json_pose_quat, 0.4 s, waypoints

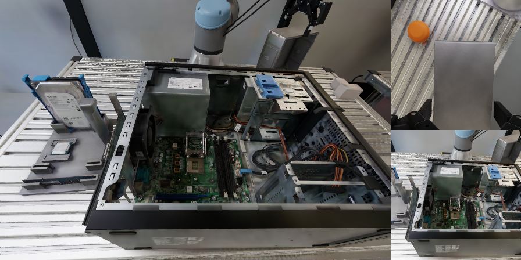R 311 -8 175, 1 0 -100, -41 91 0, 88. Camera -107 -668 385, 9 65 -75, 100 -5 7
{"arm": {"position": [0.311, -0.008, 0.175], "rotation": [0.003, -0.211, 0.978, -0.002], "gripper": 0.088}}

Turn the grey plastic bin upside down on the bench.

{"arm": {"position": [0.311, -0.008, 0.171], "rotation": [0.002, -0.212, 0.977, -0.001], "gripper": 0.048}}
